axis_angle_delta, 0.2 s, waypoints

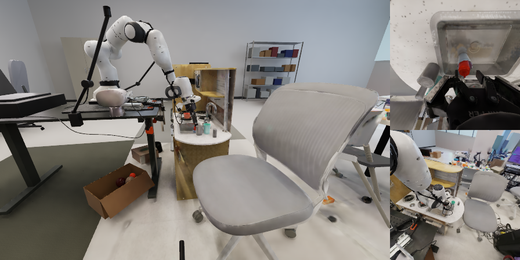R 614 -187 103, 25 0 -97, -3 100 0, 55. Camera 503 -1257 468, 9 93 -35, 100 -10 0

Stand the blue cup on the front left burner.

gripper: 7.3
